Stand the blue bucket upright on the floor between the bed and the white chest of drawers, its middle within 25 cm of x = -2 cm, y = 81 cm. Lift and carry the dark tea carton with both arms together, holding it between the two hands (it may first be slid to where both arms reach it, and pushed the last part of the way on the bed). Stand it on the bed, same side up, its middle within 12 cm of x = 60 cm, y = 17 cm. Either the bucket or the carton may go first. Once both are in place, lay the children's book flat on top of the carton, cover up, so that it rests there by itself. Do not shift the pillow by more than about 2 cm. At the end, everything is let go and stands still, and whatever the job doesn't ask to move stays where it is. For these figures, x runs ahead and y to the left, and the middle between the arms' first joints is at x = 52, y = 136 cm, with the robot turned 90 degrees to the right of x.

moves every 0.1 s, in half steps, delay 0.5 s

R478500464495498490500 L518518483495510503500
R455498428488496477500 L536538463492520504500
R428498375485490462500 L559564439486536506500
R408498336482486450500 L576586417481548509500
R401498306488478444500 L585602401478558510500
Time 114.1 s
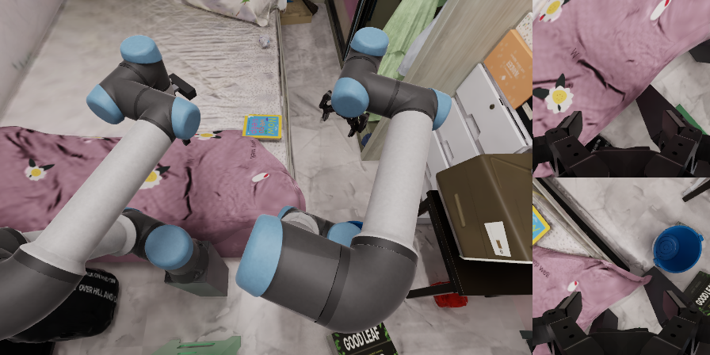C562 R559669384500600501575501434085 L435672379500600497574498433085

R400498289495472442500 L591612388476564511500
R410500284506464447500 L590614383477566514500
R419504282513456452500 L590614379477568514500
R435508291520450462500 L583610381479566514500
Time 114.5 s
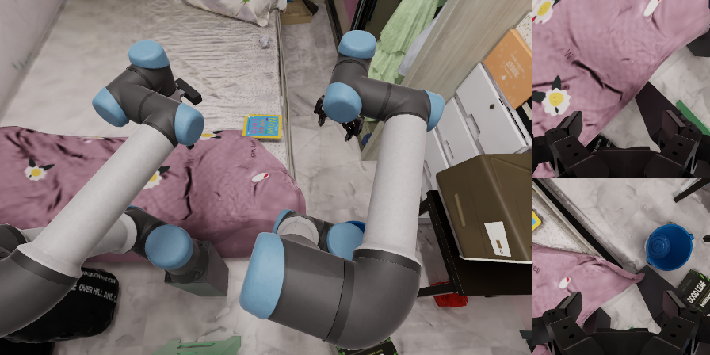C562 R554669377507600497576493435085 L439675375499600495569497428085

R447510297523444472500 L578606382479566514500
R462516310522440482500 L573598384480562517500
R472520320522436490500 L570594388481560519500
R483526330518434495500 L568588389485558522500
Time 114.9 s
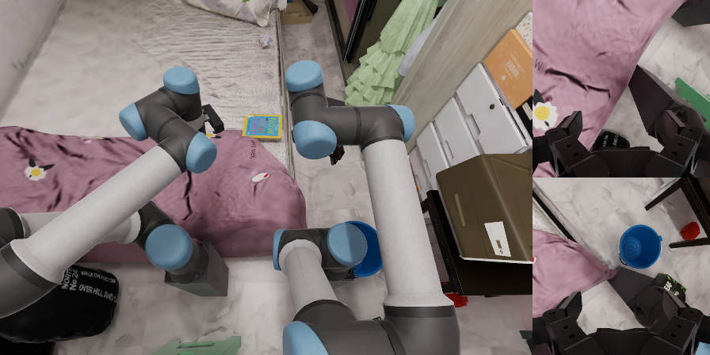C562 R541668353530595496578473444085 L450687363492599487549492413085

R490530336515432498500 L565584390489556524500
R500534343511432499500 L563578392492556527500
R509538348508430500500 L560574393494554527500
R518540353506428502500 L558572392498552527500
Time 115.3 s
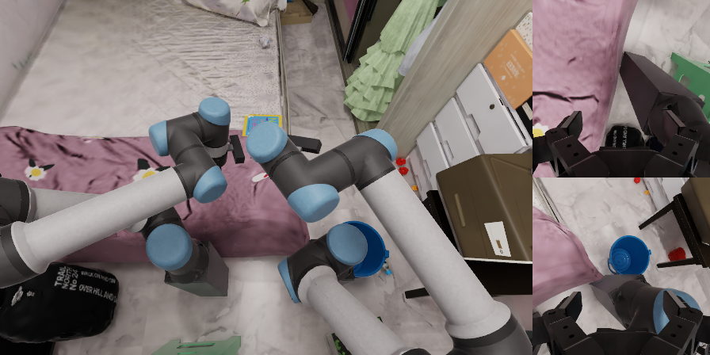C562 R533669329542590513585466460085 L461699350482597482524487404085

R527542358503426503500 L556568394502550526500
R537544361501426503500 L554566391507548525500
R544546363501424503500 L553564391512548523500
R555550368501422503500 L553564389517544520500
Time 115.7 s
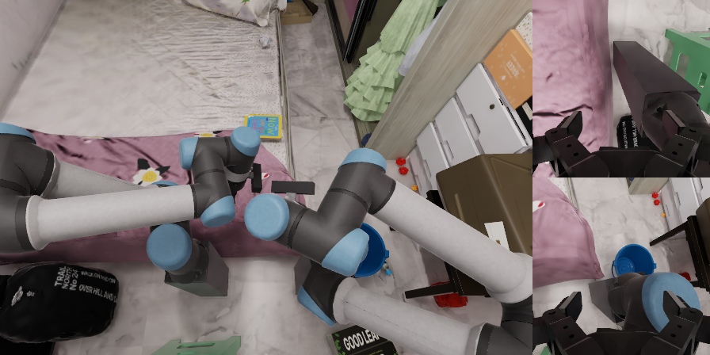C562 R531672309536588530593467483085 L470709337469594483502483402085

R562552373503420505500 L553562389520542517500
R575558379505416506500 L554564385525538514500
R583562386504414508500 L555564383528536511500
R595570395505410510500 L562568381534528506500
